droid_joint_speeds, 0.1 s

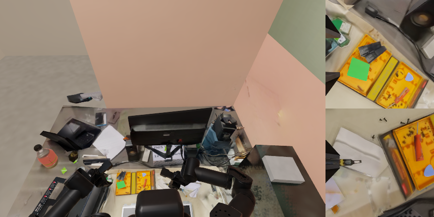R joints -55 -46 80 -118 -64 67 -6, 324 -92 57, 9 29 -95, 93 -37 -2, 9. L joints 13 66 2 -131 22 65 -42, 344 322 137, 23 -30 -92, -79 -61 0, 54. Camera -58 -2 1253, 68 -4 -73, -4 -100 2

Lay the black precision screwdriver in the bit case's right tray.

[0.00, 0.00, 0.00, 0.00, 0.00, 0.00, 0.00, 1.00, 0.00, 0.00, 0.00, 0.00, 0.00, 0.00, 0.00, 0.49]
